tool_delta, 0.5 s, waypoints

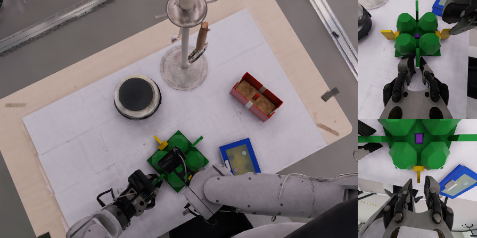R 56 977 -4, -6 100 6, 72 0 69, 31. L -63 1001 0, 62 53 58, 69 0 -72, 8. Camera 1024, 0 98 18, 100 0 0

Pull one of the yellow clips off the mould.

R496501522500499500469 L500500500500500500492
